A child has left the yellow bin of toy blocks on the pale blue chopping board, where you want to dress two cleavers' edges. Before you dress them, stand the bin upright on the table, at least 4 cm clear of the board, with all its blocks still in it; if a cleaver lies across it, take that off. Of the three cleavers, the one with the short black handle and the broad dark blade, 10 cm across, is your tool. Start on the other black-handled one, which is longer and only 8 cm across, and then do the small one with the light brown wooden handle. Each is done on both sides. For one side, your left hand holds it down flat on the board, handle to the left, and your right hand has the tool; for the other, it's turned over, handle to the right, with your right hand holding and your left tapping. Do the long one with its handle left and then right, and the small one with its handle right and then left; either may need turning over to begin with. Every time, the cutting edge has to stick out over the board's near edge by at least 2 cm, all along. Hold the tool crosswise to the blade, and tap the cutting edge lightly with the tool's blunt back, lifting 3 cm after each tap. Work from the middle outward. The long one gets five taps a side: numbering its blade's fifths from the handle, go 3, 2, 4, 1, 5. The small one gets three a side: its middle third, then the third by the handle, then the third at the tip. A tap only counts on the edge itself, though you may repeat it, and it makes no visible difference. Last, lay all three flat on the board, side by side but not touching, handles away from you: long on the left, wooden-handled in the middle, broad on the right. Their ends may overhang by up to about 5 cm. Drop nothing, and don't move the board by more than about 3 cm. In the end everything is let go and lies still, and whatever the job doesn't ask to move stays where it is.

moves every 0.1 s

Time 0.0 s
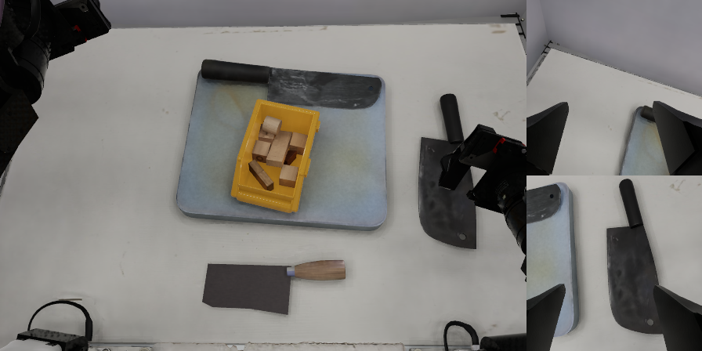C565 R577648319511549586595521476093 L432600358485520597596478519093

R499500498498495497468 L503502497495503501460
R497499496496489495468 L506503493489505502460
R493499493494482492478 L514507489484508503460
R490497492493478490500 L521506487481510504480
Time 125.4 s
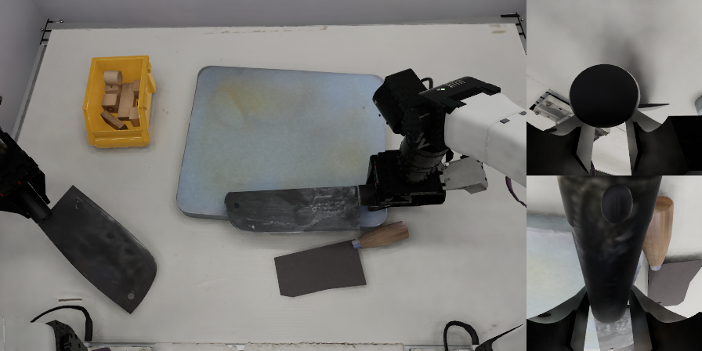C565 R544670317505600497500497400039 L404656311494600497571507570031

R505479493498500504490 L534456498508510486490
R505484493498500504490 L541456503512513481490
R501486497501499504490 L549457506514515479490
R498488498502498504490 L553457508515516477490
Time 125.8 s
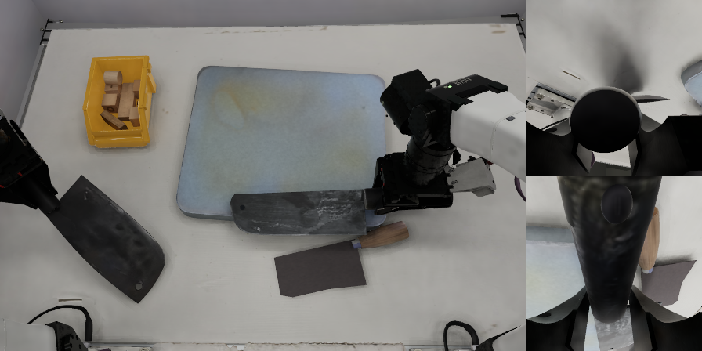C565 R546670315505600493499493400039 L412649313505600503577494564031

R497489498502498504490 L546463507513514480490
R497489498502499504490 L548463508513513480490
R496488500502499504490 L550462509514513480490
R496487501503499504490 L550462510514512481490
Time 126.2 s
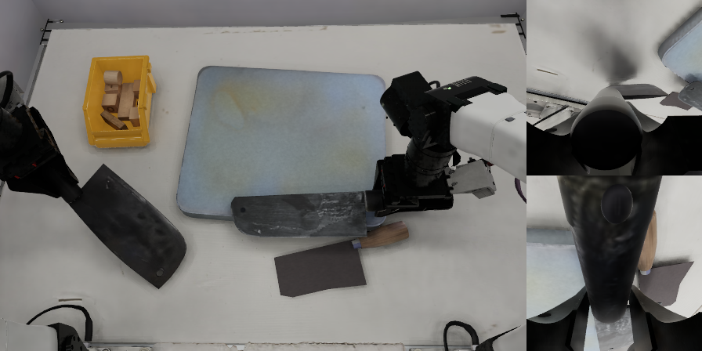C565 R546671315505600492499492400039 L421645315517598508581482555031

R496487501503499504490 L554460511515512480490
R496487501503499504490 L555458512516512479490
R496487501503499504490 L556457513516511479490
R497488501503499503490 L559456515516511478490
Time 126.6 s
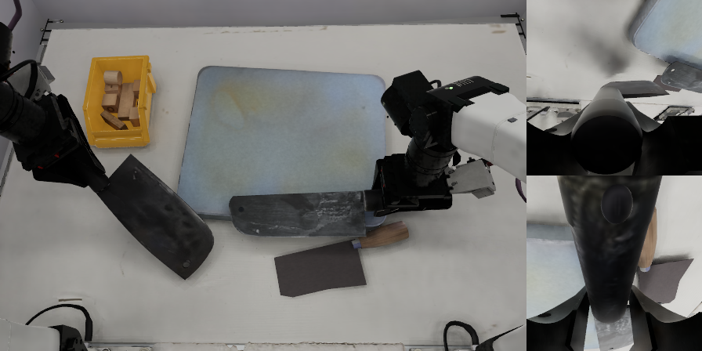C565 R546670315504600493499493400039 L433642318528595511584470545031

R498490501502499502490 L560455517517510477490
R500494501 L561454519517510476490
R501498500 L548458515515507479490
L549457516514507478490
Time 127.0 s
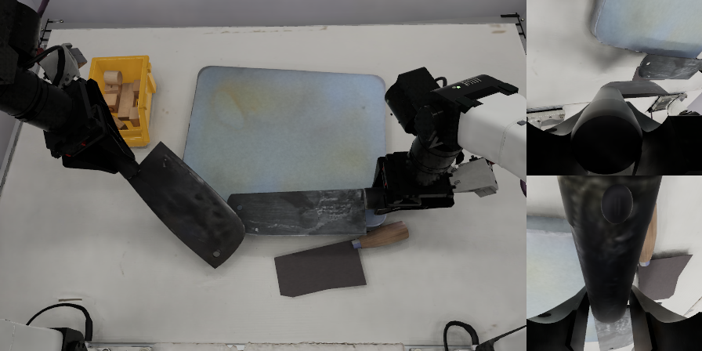C565 R545668314502600495500495400039 L446637321541590515584457532031

L552457517514507477490
R499499502 L559455519515509476490
R499499502 L552458517513508477490
R499499503 L553458518513508476490
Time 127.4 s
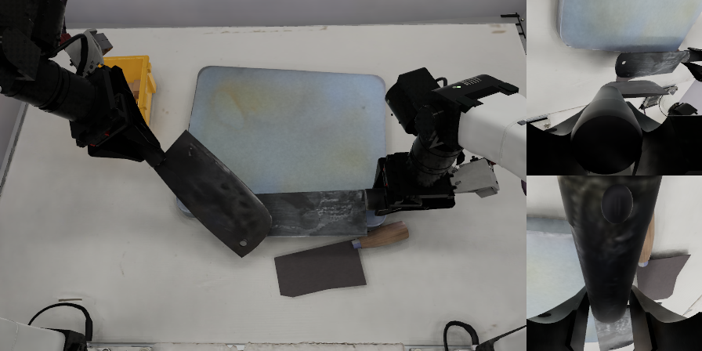C565 R546668314502600494500494400039 L457633324549585518582448524031

R499499503 L553457519513508476490
R499500503 L559454521515510474490
R499501502 L553454517514509476490
L554452517514510474490
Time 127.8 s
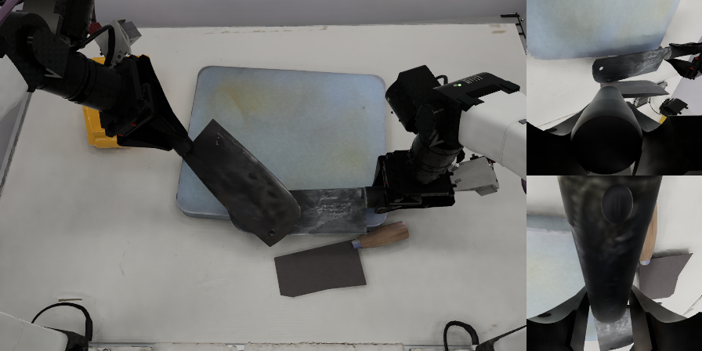C565 R545667315502600495500495400039 L467632328557580519578440516031

L554450518515510474490
L559448520516512472490
L551449517515511475490
L552447518516512473490
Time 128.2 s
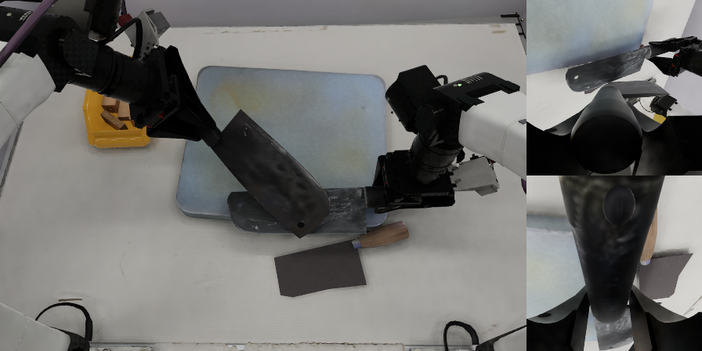C565 R545667315502600495500495400039 L478631331566573518573432509031

L553444518517513472490
L546445515516511474490
L546444514517512474490
L549441512517514472490
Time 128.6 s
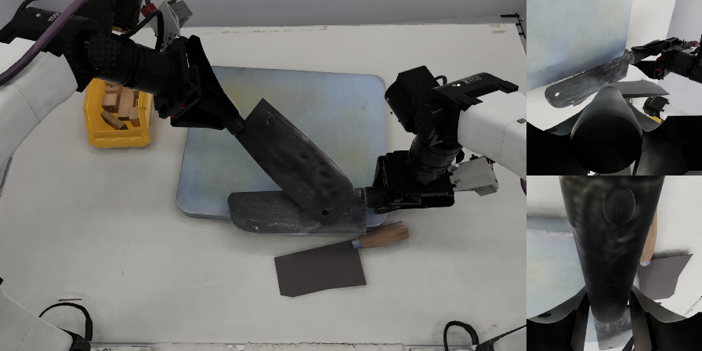C565 R546667315502600494500494400039 L486629335573566520567426502031

L556439514519517470490
L550442510517516472490
L543442506516515474490
L540438505517516472490
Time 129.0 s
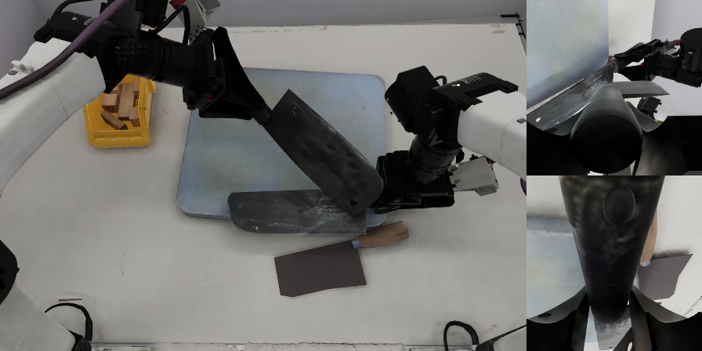C565 R546667315502600494500494400039 L496629338580557518559420493031

L542436506519517471490
L543438506519519471490
L545438501519521469490
R497499500 L539435494517519472490
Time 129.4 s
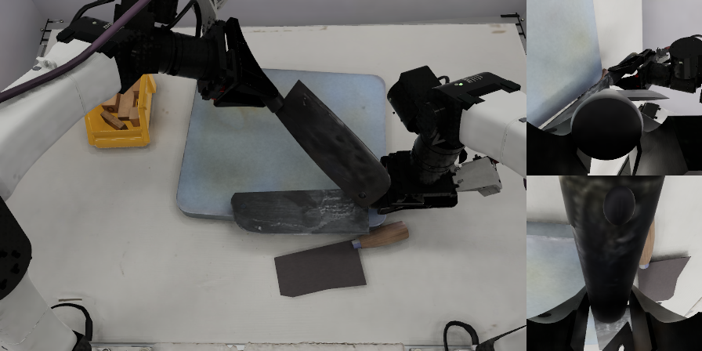C565 R547668314503600493499493400039 L502630345585549520552416484031

R497499501 L533432487514518474490
R496499502 L527433481511518477490
R497499501 L528436480511519476490
R497499501 L527441484512519477490
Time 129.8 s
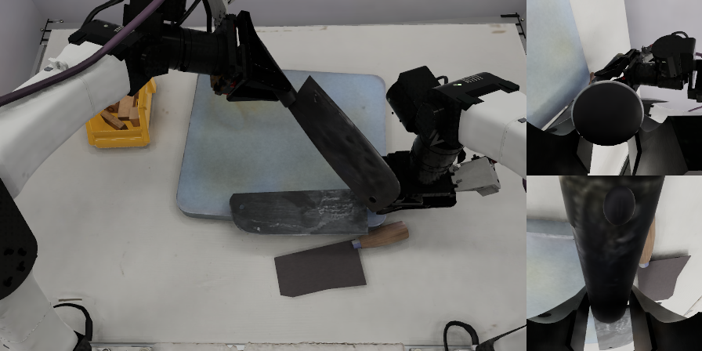C565 R546667315503600494500494400039 L506627344589542517545413479031

L526444489514518477490
R502500500 L520449491513516479490
R503500499 L517451492514516479490
R503500499 L517452491515516479490
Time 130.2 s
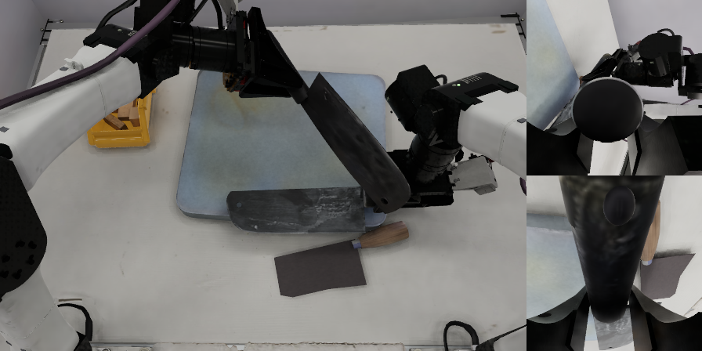C565 R545667315501600495501495400039 L511624345594532512534410473031

R503500499 L517453491516517478490
R503500498 L517457490516517478490
R502500498 L513458489515515481490
R502500498 L509457487513513484490
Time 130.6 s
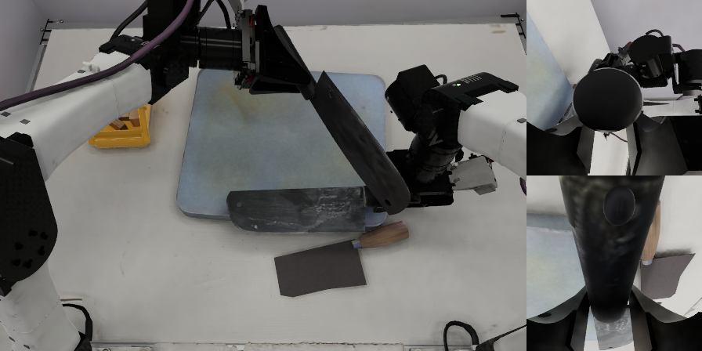C565 R545667315501600495501495400039 L514624346597523508524409468031

R502500498 L506456486512512487490
R502500498 L505456485511511488490
R502500498 L505458485511511489490
L504459486510510489490
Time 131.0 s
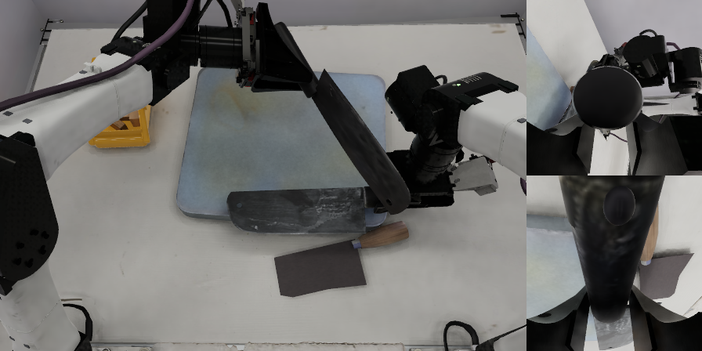C565 R545667315501600495500495400039 L514623346598520507521409465031

L504461486510510490490
L502465487509509492490
L501470490508507494490
L500475493507504495490
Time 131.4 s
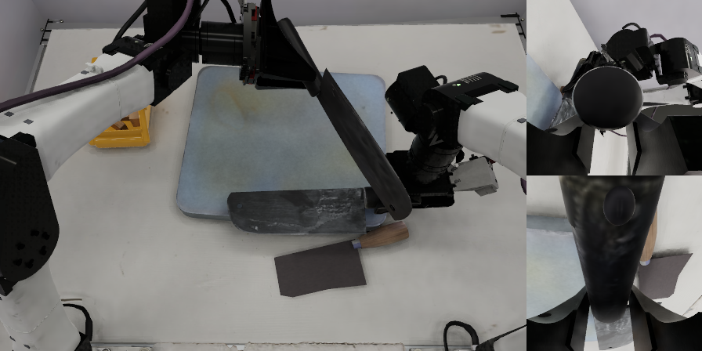C565 R545667315501600494500494400039 L516618343599513500512409461031

L499479496506502497490
L499485498505500498490
L499493501
L500502503
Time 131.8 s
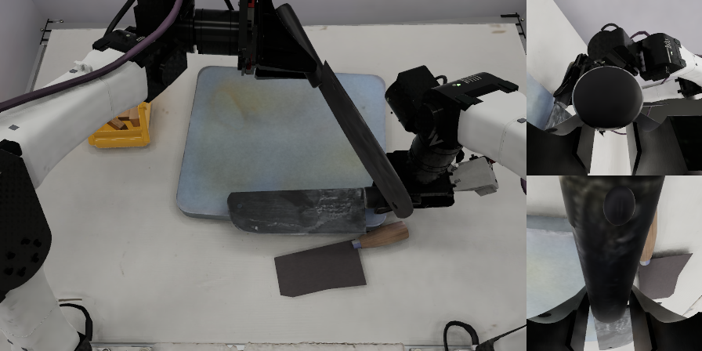C565 R545667315501600494500494400039 L515611341600509498507411455031

L500508504498498502490
L500510505498498502490
L500509504498498502490
L500509504498498502490
L500509504498498502490
L500509504498498502490
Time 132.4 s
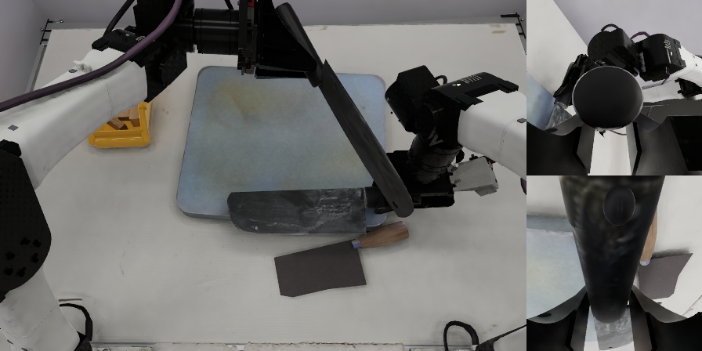C565 R545667315501600494500494400039 L515611341600509499508411455031

L500508504
L500507503
L500506502
L500505501
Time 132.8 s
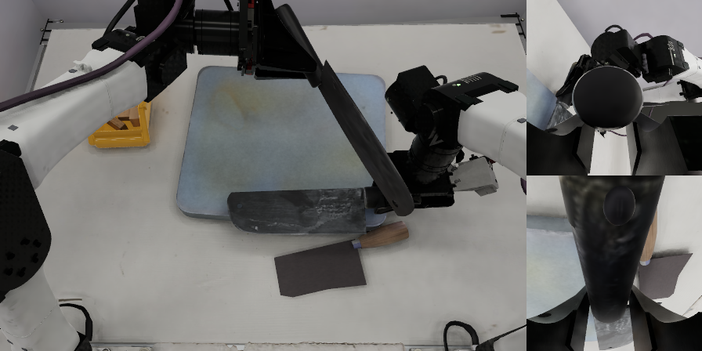C565 R545667315501600494500494400039 L515612342599510500509411456031

L500504501
L500504501
L501504501
L500503501
hold
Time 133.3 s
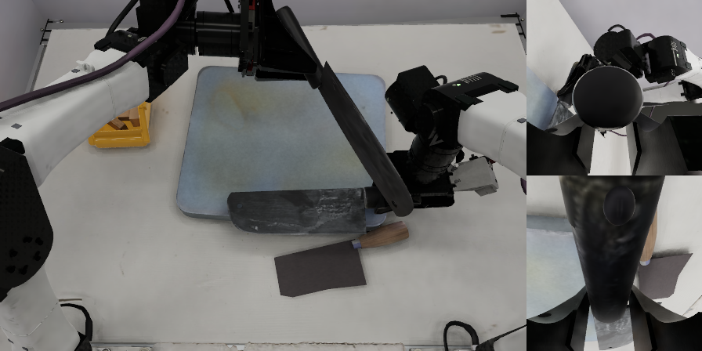C565 R545667315501600494500494400039 L516613342599511500510411456031

hold
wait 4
R500506500 L495501499498503504490
R500511500500500501490 L491503498496506508490
R500516500 L487507497495509511490
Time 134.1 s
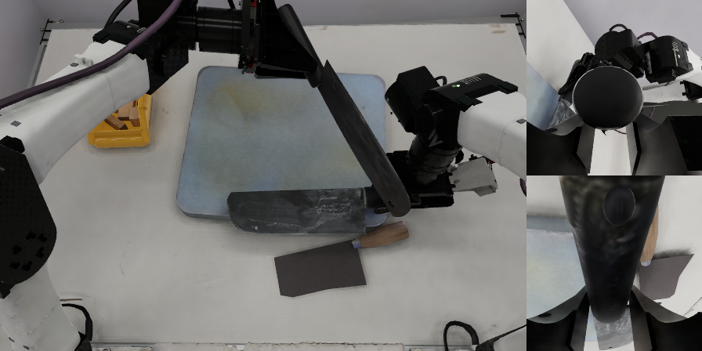C565 R545668315501600495500495400039 L516613343599513499512411456031

R501520499498500501490 L485514493493511513490
R501520500 L481526489489512514490
R501521501 L479534485486513515490
R501523501 L480538481485514515490
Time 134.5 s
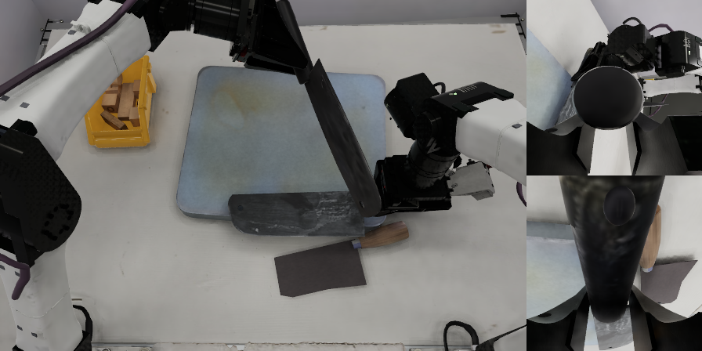C565 R546671315501600496500496400039 L512617346596528492522413455031

R501523500497500501490 L480536477485514513490
R501520499497500500490 L484525475486511509490
R500517499497499501490 L485520474487509508490
R500516499497499501490 L487513476488508506490
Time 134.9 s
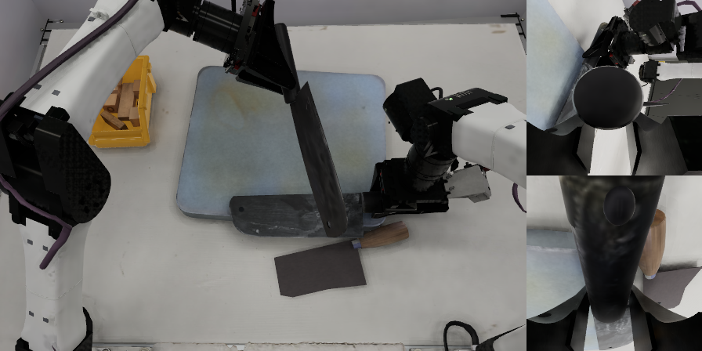C565 R546674315501600496500496400039 L509626345591539483528414457031

R500516498497499500490 L489509480489507504490
R501516497496499500490 L490509482488506503490
R501515497496499500490 L491510481487504502490
R501514497496499500490 L493509482488503500490
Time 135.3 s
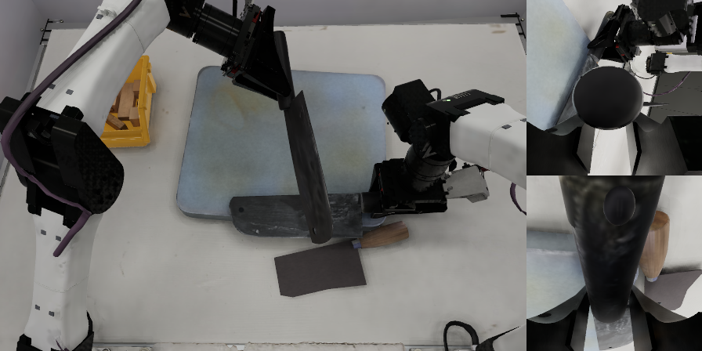C565 R546675316501600496500496400039 L507629345588543479531415456031

R501514497497500500490 L495507483489502499490
R501514497497500500490 L496508483489502499490
R501513496497500500490 L497502485491502498490
R501512496497500500490 L498496486492502497490
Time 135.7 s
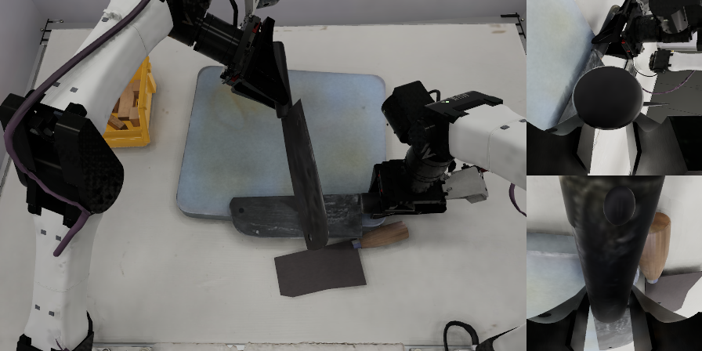C565 R546675316501600496500496400039 L507634344587544478532415459031

R501512497497500500490 L498493486492502496490
R501511497497500500490 L498493485491502496490
R501510497497500500490 L498493485491502497490
R500507497 L498493485491502497490
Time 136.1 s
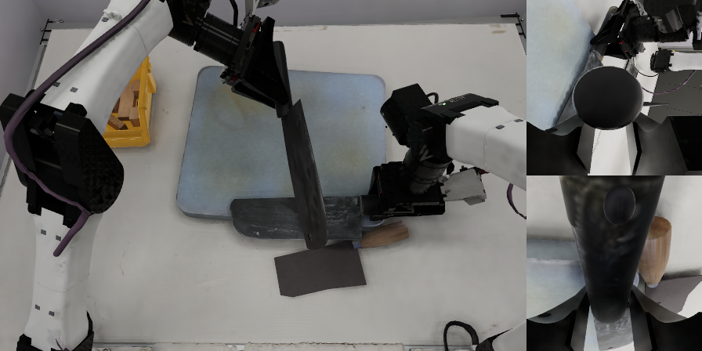C565 R546677315501600495500495400039 L507634344587544478532415458031

R500504498 L498493485491502497490
R500504497 L498493486491501497490
R501504497 L499492488493501496490
R501504497 L500491491495501496490
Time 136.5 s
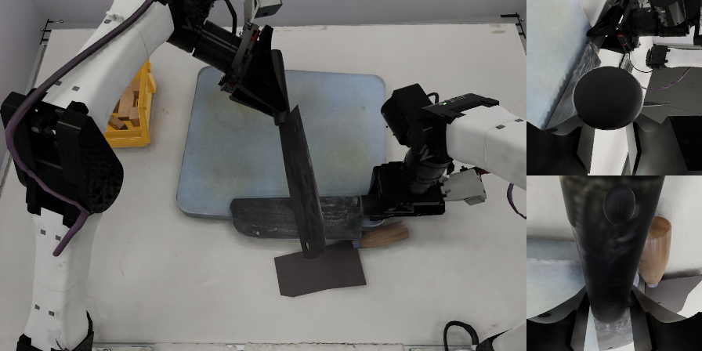C565 R546677315500600494500494400039 L506636341587543474532412464031

R501504497 L501487495499501496490
R501504497 L502486498501500496490
R501504497 L501488499502500498490
R501504497 L501491500
